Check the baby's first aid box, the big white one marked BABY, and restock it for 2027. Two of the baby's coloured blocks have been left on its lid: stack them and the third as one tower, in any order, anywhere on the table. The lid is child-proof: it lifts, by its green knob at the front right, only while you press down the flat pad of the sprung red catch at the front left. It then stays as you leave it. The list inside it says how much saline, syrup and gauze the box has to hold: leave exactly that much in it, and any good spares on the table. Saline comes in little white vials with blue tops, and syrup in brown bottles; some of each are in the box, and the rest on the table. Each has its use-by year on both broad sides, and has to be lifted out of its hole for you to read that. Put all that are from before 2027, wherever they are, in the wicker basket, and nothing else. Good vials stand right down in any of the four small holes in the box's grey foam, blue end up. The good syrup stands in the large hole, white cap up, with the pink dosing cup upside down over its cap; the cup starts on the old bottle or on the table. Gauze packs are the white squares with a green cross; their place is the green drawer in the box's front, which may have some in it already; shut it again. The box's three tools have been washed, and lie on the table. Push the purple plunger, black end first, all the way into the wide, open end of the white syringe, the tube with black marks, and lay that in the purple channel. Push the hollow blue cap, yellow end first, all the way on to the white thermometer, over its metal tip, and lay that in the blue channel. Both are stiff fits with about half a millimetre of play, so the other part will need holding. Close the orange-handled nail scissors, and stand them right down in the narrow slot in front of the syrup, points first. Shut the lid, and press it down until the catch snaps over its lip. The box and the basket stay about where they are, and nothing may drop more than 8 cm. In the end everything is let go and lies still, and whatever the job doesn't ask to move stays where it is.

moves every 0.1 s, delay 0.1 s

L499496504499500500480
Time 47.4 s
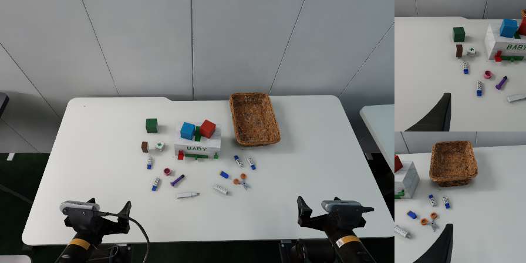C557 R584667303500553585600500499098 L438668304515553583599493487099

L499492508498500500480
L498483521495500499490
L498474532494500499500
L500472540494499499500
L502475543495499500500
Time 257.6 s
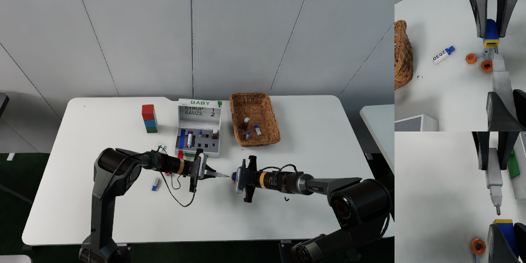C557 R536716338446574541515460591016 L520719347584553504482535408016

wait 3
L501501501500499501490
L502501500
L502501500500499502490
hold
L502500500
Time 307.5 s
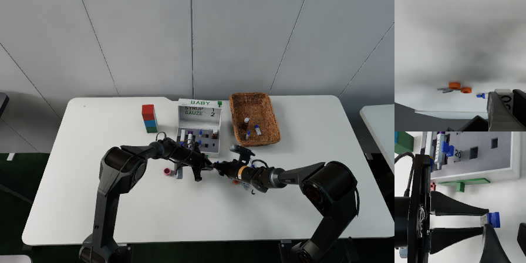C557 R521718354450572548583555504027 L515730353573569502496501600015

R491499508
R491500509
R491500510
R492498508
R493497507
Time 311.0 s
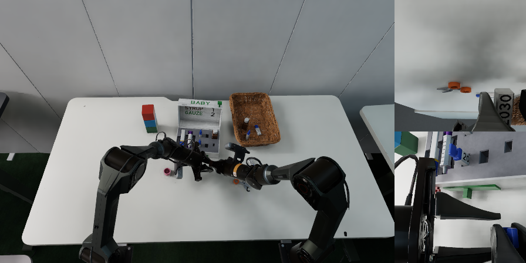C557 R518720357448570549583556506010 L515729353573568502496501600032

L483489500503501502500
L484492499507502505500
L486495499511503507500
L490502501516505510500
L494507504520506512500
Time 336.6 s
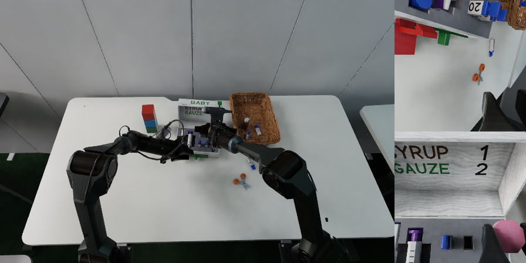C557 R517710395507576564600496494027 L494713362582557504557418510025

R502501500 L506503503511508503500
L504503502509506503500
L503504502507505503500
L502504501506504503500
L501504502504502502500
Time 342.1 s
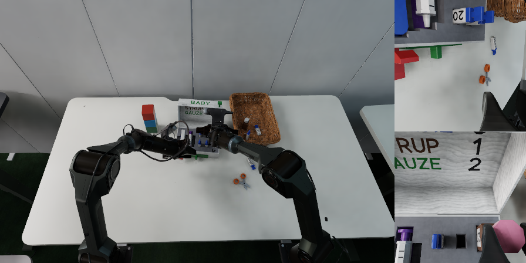C557 R519711395509577563600494493028 L496713363580559504559420493025

R498498500
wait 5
R499501499
R498502498
R498502498
R498503498
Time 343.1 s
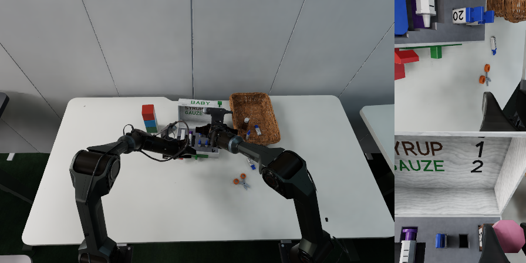C557 R518711394509577563600495493028 L496713363580559504559420493025

R500505498
R500507499
R501510498
R501513497
R501514497
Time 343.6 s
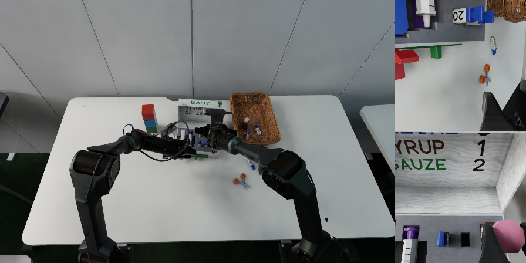C557 R517712394508576564600495493028 L496713363580559504559420493025

R501514499
R502514502
R503513502
R503513504
R502514505
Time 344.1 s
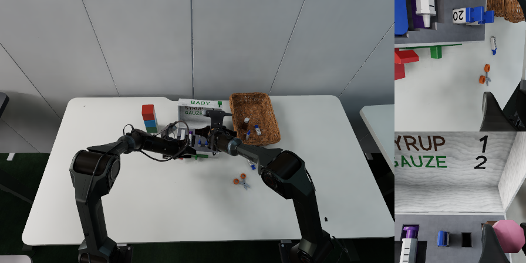C557 R517713394508576565600495494028 L496713363580559504559420493025

R502513504
R502513502
R502513501
R502510501
R502506502
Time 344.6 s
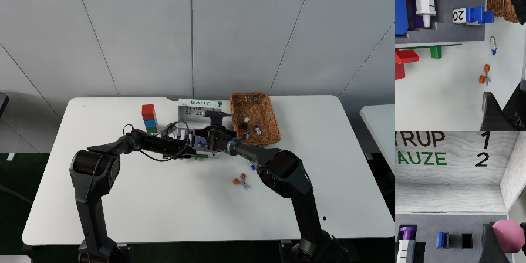C557 R517715395508576564600495494028 L496713363580559504559420493025

R502505502
R501504502
R501502502
hold
hold
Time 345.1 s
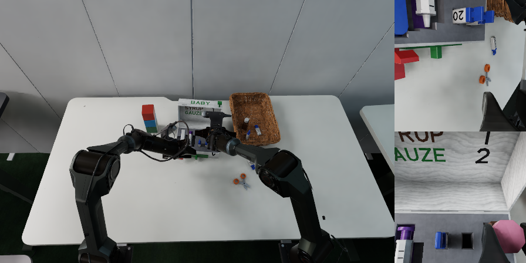C557 R517716395508577563600495494028 L496713363580559504559420493025

R501500500501501500514
R501500500501501500510
R501500500501500500505
hold
hold
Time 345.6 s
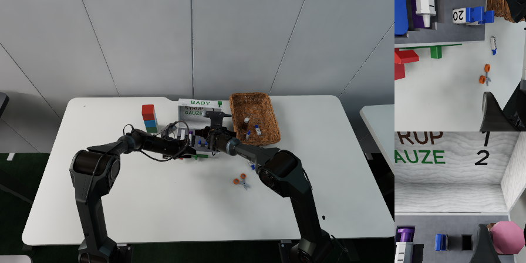C557 R517716395508576564600495493037 L496713363580559504559420493025

hold
R501501498
hold
hold
hold
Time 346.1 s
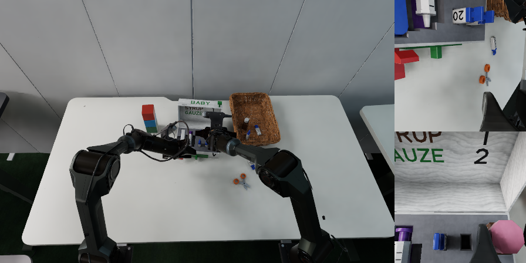C557 R518717395509576564600494493037 L496713363580559504559420493025

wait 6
R499495499
R498491498
R504483495501499500500
R510478492502497501500
R518479482502492501500
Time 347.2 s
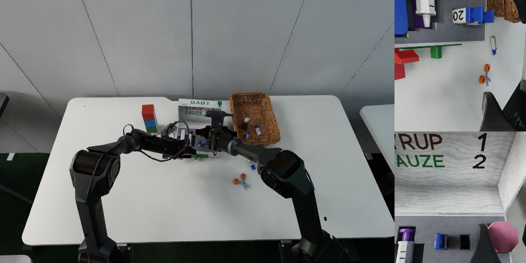C557 R519712394508576565600496494037 L496713363580559504559420493025

R522483476503488502500
R518490482502490502500
R515500479499490502500
R515508473497489501500
R517513466495487500500
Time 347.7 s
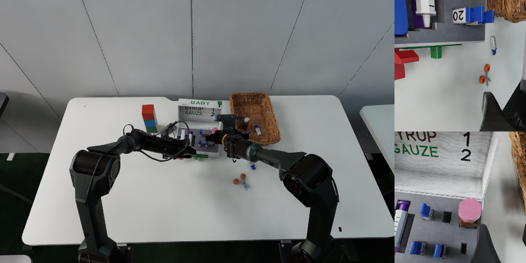C557 R527708383495575566600498510037 L496713363580559504559420493025

R512509476496491500500
R511511477495491499540
R512515474494489498540
R515519470492487496528
R515521467492485496509
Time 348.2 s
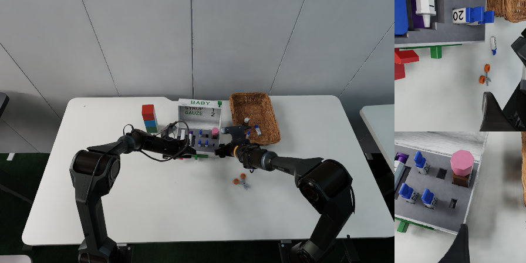C557 R533714371487581557597498525078 L496713363580559504559420493025

R515520466492484496500
R514519467492486497500
R514517467494485497500
R514515467496485498500
R513513469497485499500
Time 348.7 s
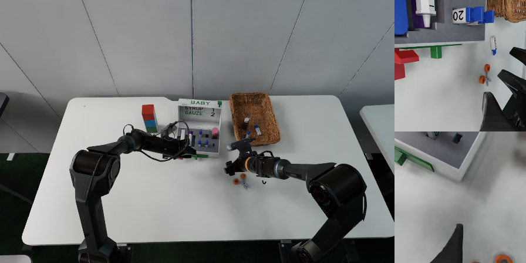C557 R540721356480587545590497544080 L496713363580559504559420493025

R509509478499489499500
R507507482500490500500
R507505485502492500500
R507504486502493500500
R506503488503495500500
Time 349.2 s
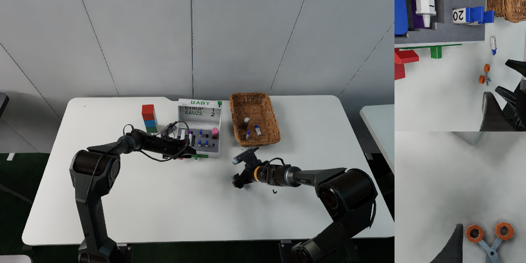C557 R544724347475588540582497557080 L496713363580559504559420493025

R505503491502496500500
R504502493502497500500
R504501495502497501500
R504501495502497500500
R504501494502497500500
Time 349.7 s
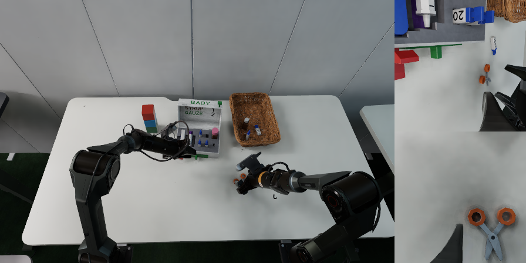C557 R546725343473587541579496562080 L496713363580559504559420493025

R503501496
R502500499
hold
hold
hold
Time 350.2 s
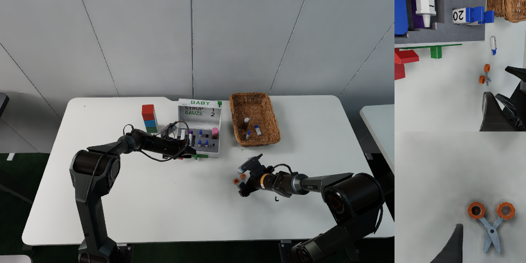C557 R547725342472587541578495563080 L496713363580559504559420493025

hold
hold
hold
hold
R497505500500499501500
R495509501
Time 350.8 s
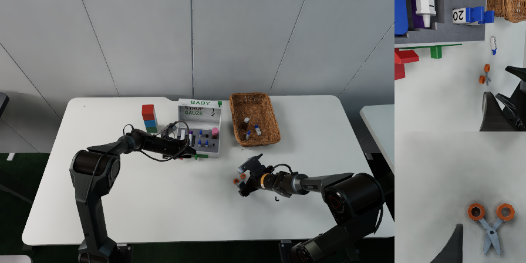C557 R546725342472586542577495563080 L496713363580559504559420493025

R494516504
R494519505
R494518506
R494511506
R494507508
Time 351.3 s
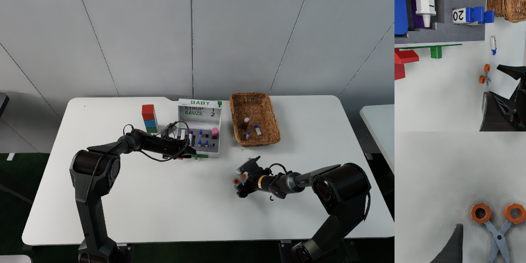C557 R546732342472587541578496563080 L496713363580559504559420493025

R493506508
R493507508
R493507508
R494506507
R494505507
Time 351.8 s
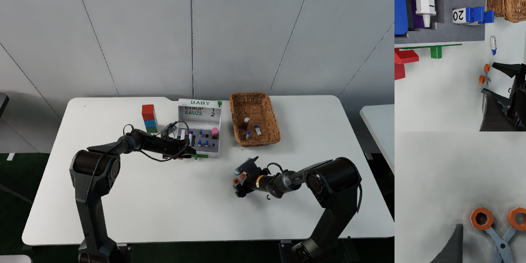C557 R545735344472587541578496563080 L496713363580559504559420493025

R494505506
R494503506
R495501505
R495500504
R495500504
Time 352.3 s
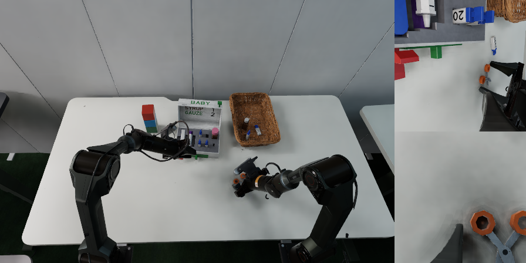C557 R545736345472587541578496563080 L496713363580559504559420493025

R495500504
R495499504
R496499503501499500460
R498500501501499500460
R499501500500500500467
R500500500500500500487
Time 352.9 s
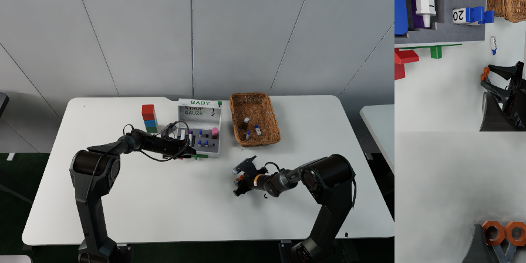C557 R543736346471586542577495563044 L496713363580559504559420493025

R500500500500500500490
R500501499500500500490
R500500499500500500490
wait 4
R500497499
R499493499
R496486502500499501490
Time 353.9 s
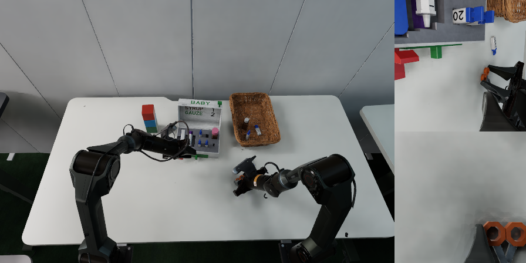C557 R543736346471586542577495564043 L496713363580559504559420493025

R493479506501499502490
R484475515504496505490
R476472522507494508490
R470474525509493511490
R466476526509492513490
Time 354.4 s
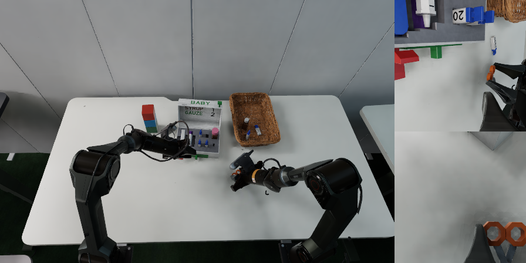C557 R537728351462581544574497568043 L496713363580559504559420493025

R469481523508493512490
R468484520507492512490
R465484518507490513490
R470485514505491512490
R468484512505490513490
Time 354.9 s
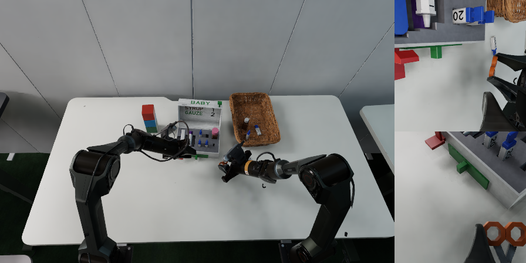C557 R523721358443568546564502577043 L496713363580559504559420493025

R467483510504489514490
R474486508504491511490
R476486505503491511490
R478487503502491510490
R479488503501491510490
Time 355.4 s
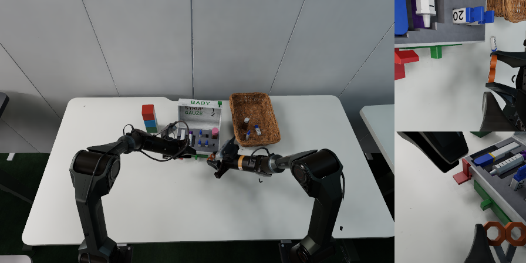C557 R512717360427556540552507585043 L496713363580559504559420493025

R484490502501493508490
R488491501501494507490
R490492501500495506490
R491492501500496505490
R493493501500496505490
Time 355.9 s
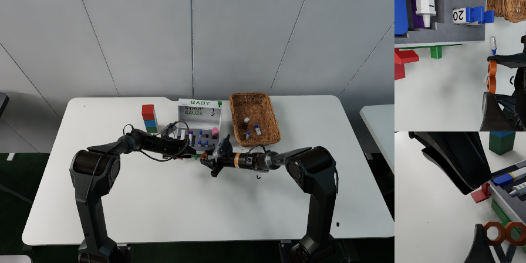C557 R506714360419549533543511590043 L496713363580559504559420493025

R493494501500496505490
R493494501500496505490
R494493501500496504490
R497494501500497503490
R499495502
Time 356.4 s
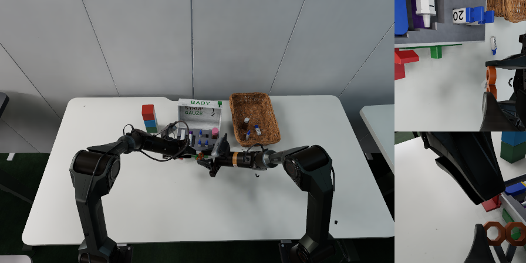C557 R503713359415544528537513592043 L496713363580559504559420493025

R501497503
R502497503
R502497504
R502497504
R501498503
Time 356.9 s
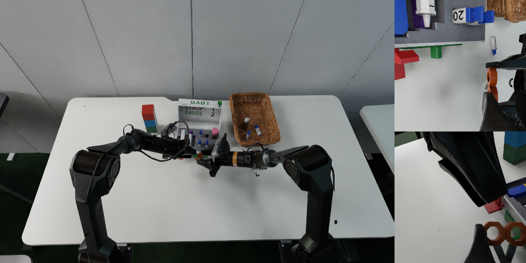C557 R503713359414544527536514592043 L496713363580559504559420493025

R501498502
hold
hold
hold
hold
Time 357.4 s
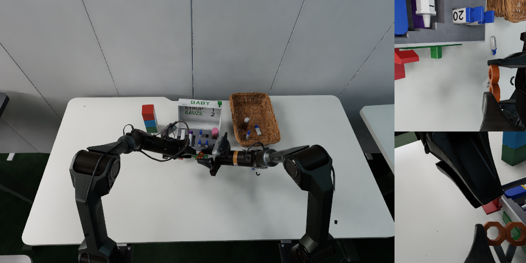C557 R503712359414544527536514592043 L496713363580559504559420493025

L503502500
L506504501
L511507502499501500500
L513509503
L512508503
L508505503
L507504503
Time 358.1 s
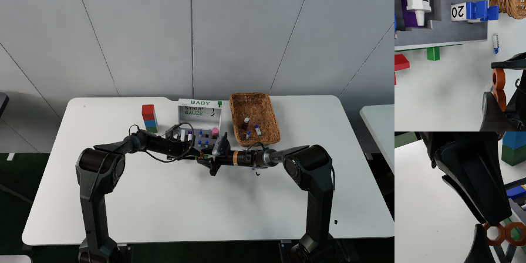C557 R503712359414544527536514592043 L501717363580560502560420493025

L507504504500499500500
L507504503
L508505503
L505503503
L505503503
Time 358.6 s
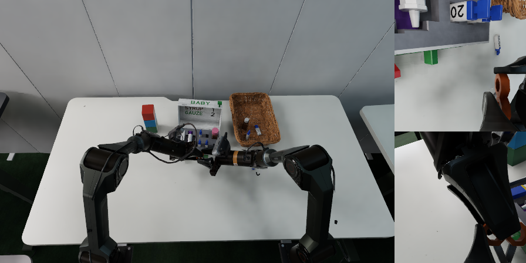C557 R503712359414544527536514592043 L503719363580560502560420493025

L504503503
L503502502
L502501502
L501500502
L501500502
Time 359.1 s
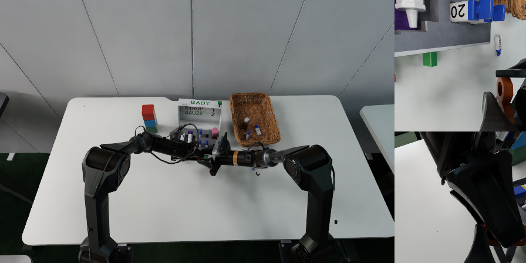C557 R503712359414544527536514592043 L504719363580560502560420494025

L501500502
L501500502
L500500502500500500476
L500500501500500500476
L500500500500500500490
L500500500499500500493
L500500500499500500493
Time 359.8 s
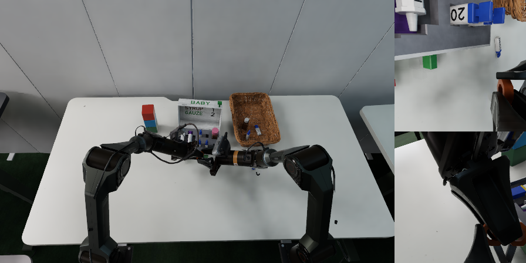C557 R504712360414544528537514592043 L504719364580560502560420493008

L500500500499500500493
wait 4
R500501499500500500517
R500501499500500500517
R500501500500500500511
hold
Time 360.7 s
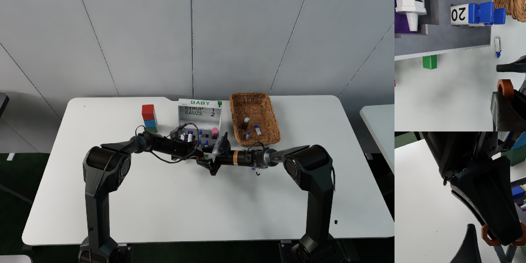C557 R504712360414544528537514592059 L504719364580560502560420495008

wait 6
R504499499
R508497498
R515494500501502499500
R522492502501503497500
R527492513502507495500
R529493522502511492500
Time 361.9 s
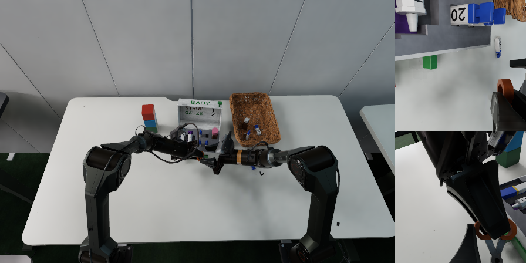C557 R508709361415543531539511591059 L504719364580560502560420494008

R528496531502515490500 L501500499500501501493
R526496537501517489500 L502500498499501503493
R520496534501515491500 L503500499499501503493
R521491536501516492477 L506499500498501507493
R523488538502518493477 L509499501497501511493
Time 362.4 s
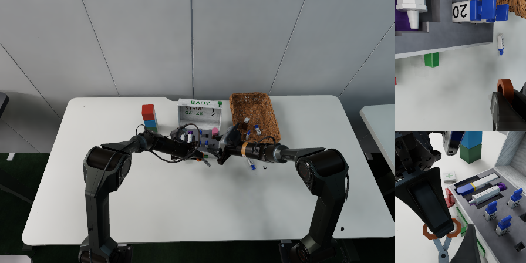C557 R516707373428552547555502583048 L504720363578563499562422493008

R521489533501516494489 L508500502497500511493
R523487532501517494500 L508497507499498514493
R526485533500519494500 L508495513502496517493
R524486528500517495500 L507494514503495515493
R526483527500518496500 L508489520505492514493
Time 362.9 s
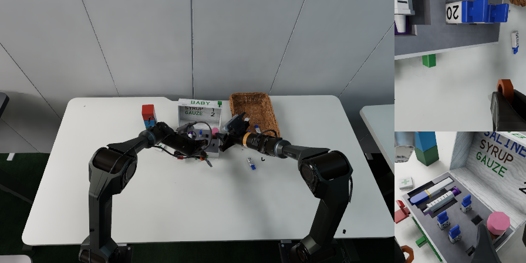C557 R524703386446556562572494569037 L507719365564577497577436495008

R529481527499519496500 L509483525508490514493
R526483523499517496500 L509482524508490511493
R528480521499518497500 L511481525511490511493
R532478521498520497500 L512480525512492511493
R527482516498517498500 L511482521511493508493
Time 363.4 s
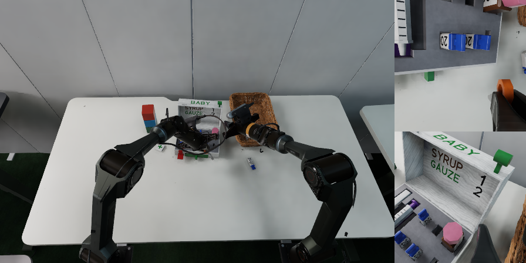C557 R534697396464559572586491550037 L510714372548587509588452496008

R529479514497518498500 L512488518510496510493
R533477512496521499500 L512496515510499513493
R527481509497517499500 L510498511508499510493
R528479506496518500500 L508501509508500513493
R531477503495520501500 L508502510509500515493
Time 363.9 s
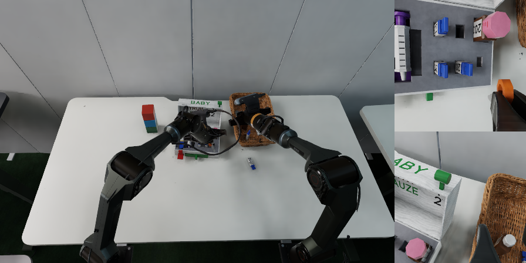C557 R544690401483563576595489530037 L513712377533592520594468492008

R524481501496516501500 L506501508507500512493
R523481498496516501500 L506498509509499511493
R523481496495515501500 L505496511510498511493
R522481495495515502500 L506494512510498510493
R519482494495514502500 L507494511510498509493
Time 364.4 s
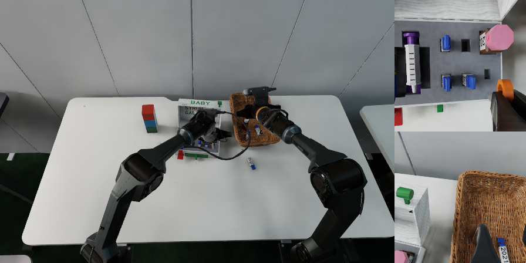C557 R553683402498567574599492509037 L514712381514594530599489488008

R517486493496512502500 L507495510509497507493
R514488493497510501500 L507495508508497505493
R511489493497508502500 L506496507507498503493
R508491495498507501500 L506496505506499502493
R507491495498506501500 L507497505506499501493
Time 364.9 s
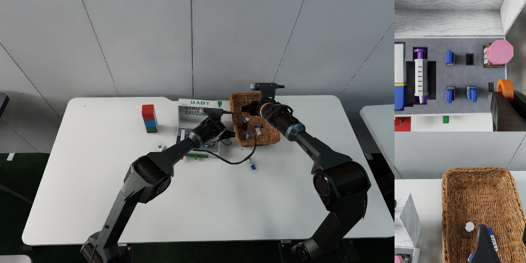C557 R558679401506571571600494498037 L514711384505592539599499489008

R507491495498506501500 L508499504506498501493
R506491495498505501500 L508499503505498501493
R504493496499504501500 L508500502504499499493
R503494497 L507501501
R502495498 L507500501
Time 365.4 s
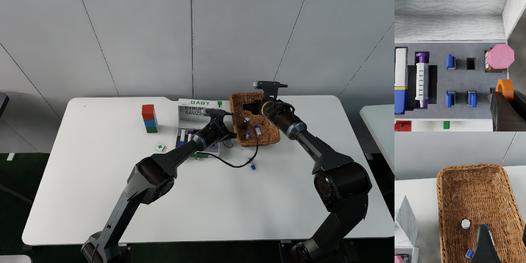C557 R559678400508572569600494494037 L515712385501591542600503491008

R502495498 L507499501
R502495498 L508499501
R502495498 L508499501
R501496499 L508499501
R500497499 L507499501
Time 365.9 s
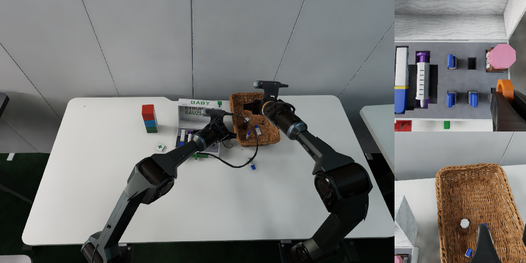C557 R560677399509572569600494493037 L515712385501590543600503491008

L506499500
L504499500
L502499500
hold
hold
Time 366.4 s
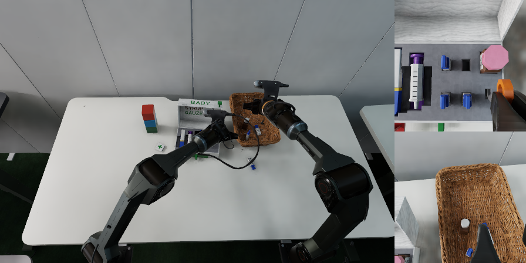C557 R560677399509572569600494493037 L517712385503590544600501491008

hold
hold
L499500500
L499502500
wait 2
L500502501
L500504500
L500508499
